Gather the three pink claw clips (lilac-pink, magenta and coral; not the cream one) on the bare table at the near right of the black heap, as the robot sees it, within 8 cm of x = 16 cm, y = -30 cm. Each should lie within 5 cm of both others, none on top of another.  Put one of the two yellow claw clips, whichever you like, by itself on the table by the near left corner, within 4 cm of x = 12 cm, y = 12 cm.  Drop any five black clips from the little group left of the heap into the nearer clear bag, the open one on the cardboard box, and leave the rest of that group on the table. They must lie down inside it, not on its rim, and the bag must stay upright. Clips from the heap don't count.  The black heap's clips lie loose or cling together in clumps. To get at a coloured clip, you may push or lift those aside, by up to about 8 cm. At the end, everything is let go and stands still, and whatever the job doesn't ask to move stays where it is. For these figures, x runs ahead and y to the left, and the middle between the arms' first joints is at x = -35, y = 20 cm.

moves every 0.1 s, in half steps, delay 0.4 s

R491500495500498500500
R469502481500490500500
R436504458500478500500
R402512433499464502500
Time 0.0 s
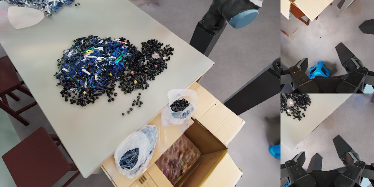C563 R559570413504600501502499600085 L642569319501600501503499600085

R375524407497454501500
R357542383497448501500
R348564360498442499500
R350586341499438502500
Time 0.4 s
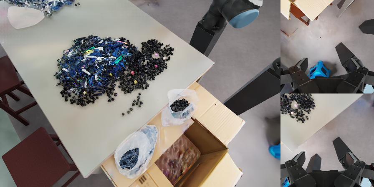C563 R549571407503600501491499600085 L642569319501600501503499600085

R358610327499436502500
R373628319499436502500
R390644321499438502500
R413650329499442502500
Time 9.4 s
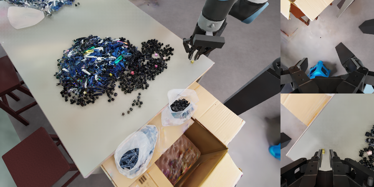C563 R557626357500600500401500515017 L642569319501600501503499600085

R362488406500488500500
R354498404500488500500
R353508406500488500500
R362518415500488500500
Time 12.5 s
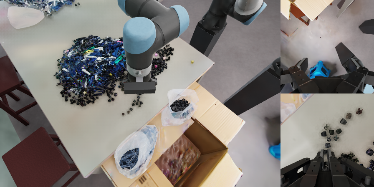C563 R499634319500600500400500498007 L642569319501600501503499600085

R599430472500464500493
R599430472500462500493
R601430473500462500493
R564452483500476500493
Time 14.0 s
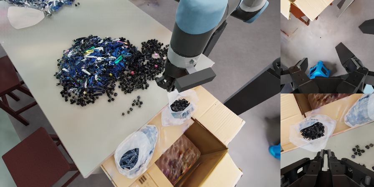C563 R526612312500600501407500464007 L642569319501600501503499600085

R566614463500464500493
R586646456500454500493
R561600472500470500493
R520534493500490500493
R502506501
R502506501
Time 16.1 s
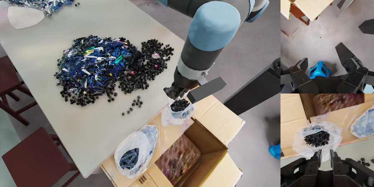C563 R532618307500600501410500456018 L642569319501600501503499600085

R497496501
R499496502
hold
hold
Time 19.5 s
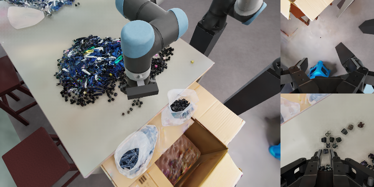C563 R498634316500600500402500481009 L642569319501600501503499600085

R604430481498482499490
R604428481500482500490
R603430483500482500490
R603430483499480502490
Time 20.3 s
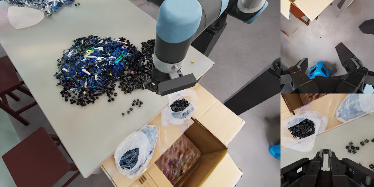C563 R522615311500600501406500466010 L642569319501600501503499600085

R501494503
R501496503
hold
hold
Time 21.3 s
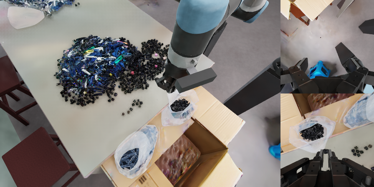C563 R526613311500600500407500464010 L642569319501600501503499600085

R516516500
hold
hold
hold
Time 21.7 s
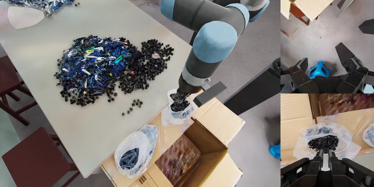C563 R540631309500600500416500445010 L642569319501600501503499600085

R501486498500500500514
R501472498500500500509
R480428496500514500509
R460396494500528500500
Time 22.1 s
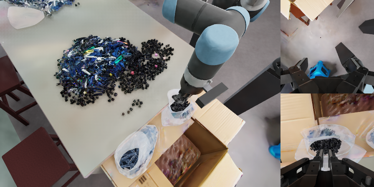C563 R540631309500600500416500446010 L642569319501600501503499600085

R463416493500524500500
R484466496500510500500
hold
R498504499
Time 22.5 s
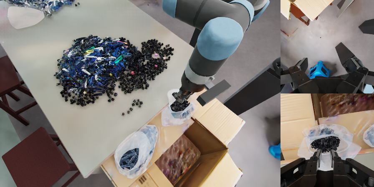C563 R537621308500600500412500452019 L642569319501600501503499600085

R500504500
R500504500
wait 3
R479508493
R425522479500506500500
R361542470500510500500
R320558470500514500500
R325562482500512500500
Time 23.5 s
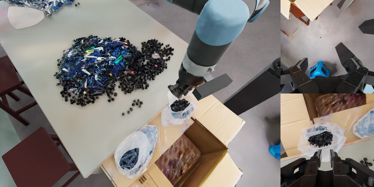C563 R535616308500600500410500456019 L642569319501600501503499600085

R374548493500508500500
R441524500
R484506500
hold
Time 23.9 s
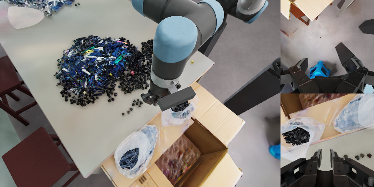C563 R507626303500600500407500463019 L642569319501600501503499600085

hold
hold
hold
R497510501500506500500
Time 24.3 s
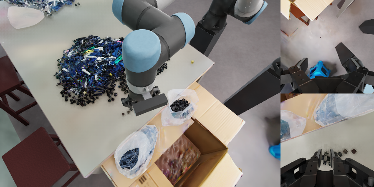C563 R500629303500600500407500464019 L642569319501600501503499600085

R497522501500510500500
R496532503500514500500
R497530501500510500500
R498520504
R497510505
R498506508
R499500506
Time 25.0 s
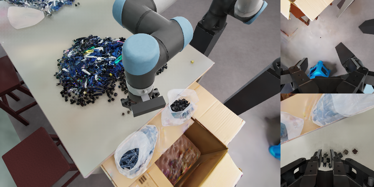C563 R499633303500600500405500470019 L642569319501600501503499600085

R500498504
R499496502
R499494502500500500481
R500494500500500500481
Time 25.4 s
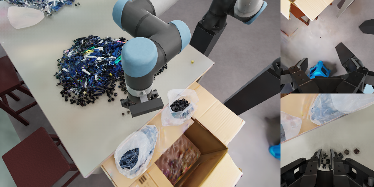C563 R499635304500600500404500471019 L642569319501600501503499600085

R500476500500500500482
R500460500499500502488
R535442503500498500488
R570438509500494500488
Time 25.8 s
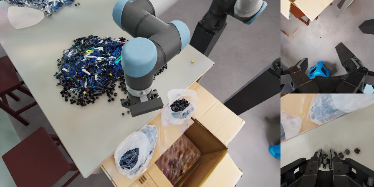C563 R499634304501600500404501471011 L642569319501600501503499600085

R599434511500492500490
R599434511499492502490
R600434509500494500490
R599436511500492500490
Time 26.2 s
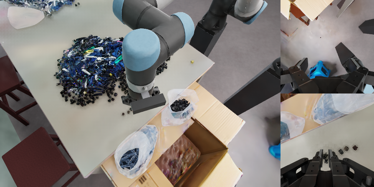C563 R504627304501600500405501470012 L642569319501600501503499600085

R565460506
R530482503
hold
hold
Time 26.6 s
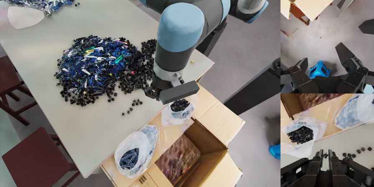C563 R522615306500600500406500465012 L642569319501600501503499600085

hold
R514524499500504500490
R544574499500508500490
R573620504500514500490
R571610507500512500490
R540558506500508500490
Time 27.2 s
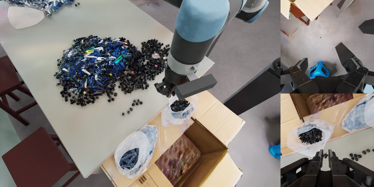C563 R526613307500600500407500464012 L642569319501600501503499600085

R511514501
hold
hold
hold
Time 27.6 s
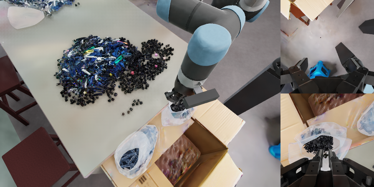C563 R537632308500600500404500471011 L642569319501600501503499600085

R500484500500500500514
R500470500500500500509
R481428494500514500509
R460398490499528502500
R464418492499524502500
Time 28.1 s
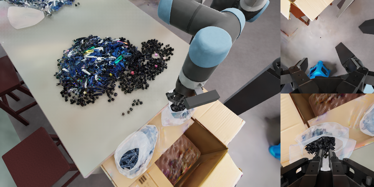C563 R537631308501600500404501471011 L642569319501600501503499600085

R483468498500510500500
R497504501
R498504499
R497504501
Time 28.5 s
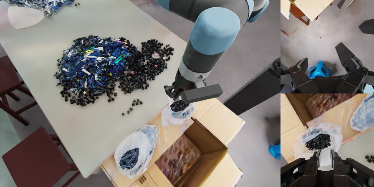C563 R532616306500600500402500483021 L642569319501600501503499600085

R497504501
R497504501
hold
hold
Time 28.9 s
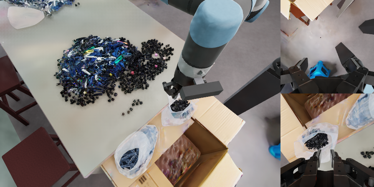C563 R532616307500600500402500482021 L642569319501600501503499600085

R493500496
R477500488500506500500
R453502477500512500500
R429504468500520500500
R411508463500524500500
R398512462500528500500
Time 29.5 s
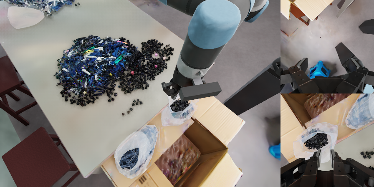C563 R531616306500600500401500483021 L642569319501600501503499600085

R391518466500530500500
R388522471500530500500
R392528477500532500500
R398532486500530500500
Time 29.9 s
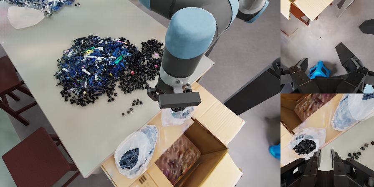C563 R516617300500600500400500497021 L642569319501600501503499600085

R410536494500530500500
R422536501500526500500
R438532505500524500500
R453526506500518500500
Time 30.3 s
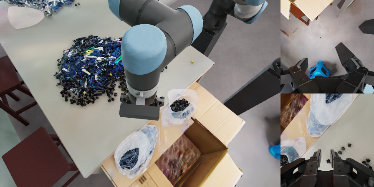C563 R496622295500600500401500516021 L642569319501600501503499600085

R472518505500510500500
R487510502
R497504501
hold
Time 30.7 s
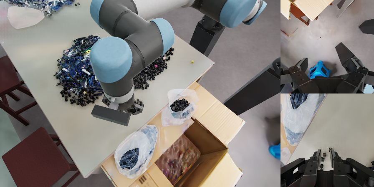C563 R484627295500600500405500531021 L642569319501600501503499600085

hold
hold
R499512497
R500524496
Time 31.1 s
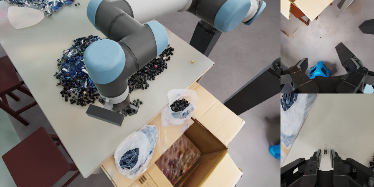C563 R483629296500600500405500532021 L642569319501600501503499600085

R500534496
R502528496
R504512500
R506498506
R506494506
R504494505
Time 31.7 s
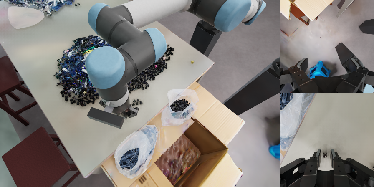C563 R482634295500600500405500532021 L642569319501600501503499600085

R503494504
R503494504
R502492501500500500479
R500492500500500500479
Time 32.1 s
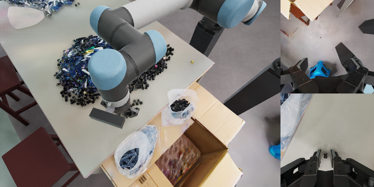C563 R483635296500600500405500532021 L642569319501600501503499600085

R500474500500500500480
R502460501500500500493
R535442508500484500493
R569442515500468500493
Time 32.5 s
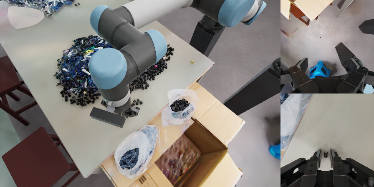C563 R483634296500600500405500532007 L642569319501600501503499600085

R596440521500456500493
R595434518499456502493
R595434518500456500493
R597432519500456500493
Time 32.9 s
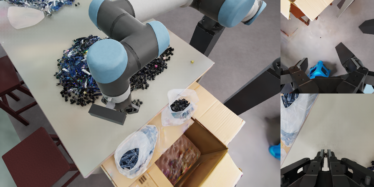C563 R488627298501600500403501524007 L642569319501600501503499600085

R597432519500456500493
R597432519499454502493
R597432519499454502493
R597434519499454502493
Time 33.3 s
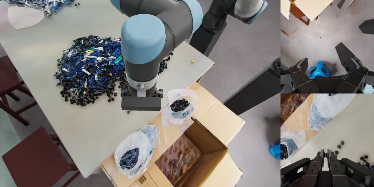C563 R505616301501600501400501497007 L642569319501600501503499600085

R562456511500472500493
R529478505500488500493
R503492499
R502494501
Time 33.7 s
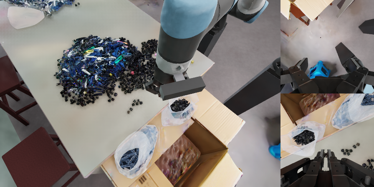C563 R522605305500600500405500469007 L642569319501600501503499600085

R502494501
R503496499
hold
hold
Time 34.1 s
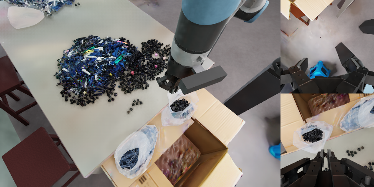C563 R525603306500600501407501464007 L642569319501600501503499600085

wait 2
R504512500
R518544501500502500493
R537588504500506500493
R553620511500510500493
R562630520500510500493
R561616526500508500493
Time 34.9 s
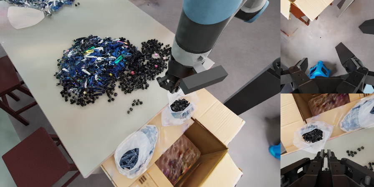C563 R527605306500600500407500464007 L642569319501600501503499600085

R545580522
R524538511
R506510501
hold
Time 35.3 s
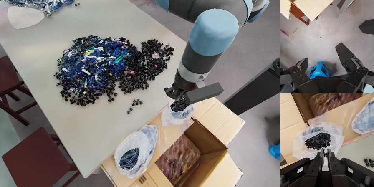C563 R537627308500600500405500470007 L642569319501600501503499600085

hold
hold
R500488500500500500514
R500474500500500500511
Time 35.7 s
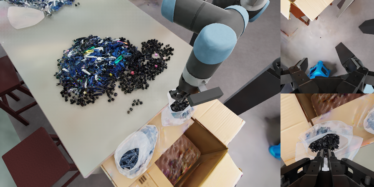C563 R539631310500600500405500470007 L642569319501600501503499600085

R480430496500514500511
R462396491499528502500
R464418492499526502500
R484468496500512500500
R497504501
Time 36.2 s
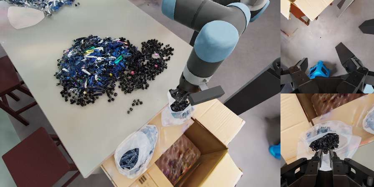C563 R539627310500600501404501472019 L642569319501600501503499600085

R497504501
R497506501
R497506501
R497504501
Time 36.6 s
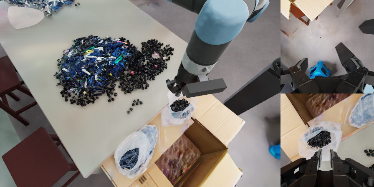C563 R535616309500600500402500482018 L642569319501600501503499600085

hold
R491502495500502500500
R471504486500508500500
R439506474500518500500
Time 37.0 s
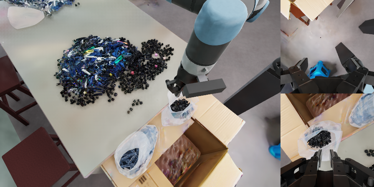C563 R534616309500600500402500483018 L642569319501600501503499600085

R408512464500526500500
R388518459500534500500
R375524461500536500500
R371530468500540500500
R374536477500538500500
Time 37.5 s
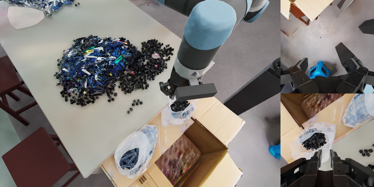C563 R525617305500600500400500492018 L642569319501600501503499600085

R385540485500538500500
R404538493500532500500
R428532497500526500500
R454522500500516500500
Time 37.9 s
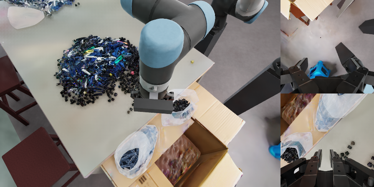C563 R503622299500600500401500515018 L642569319501600501503499600085

R479510500500506500500
R495502502
hold
hold
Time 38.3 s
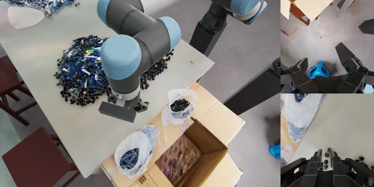C563 R488628298500600500405500532018 L642569319501600501503499600085

hold
hold
R501510498
R501522498
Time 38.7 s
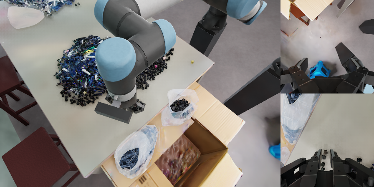C563 R488629298500600500405500532018 L642569319501600501503499600085

R501532498
R501524498
R502512501
R503502504
R504500505
R503496504
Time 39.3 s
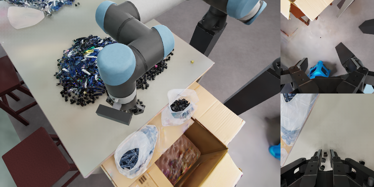C563 R487634298500600500405500532018 L642569319501600501503499600085

R502496501
R500496500
R500494500500500500482
R500494500500500500482
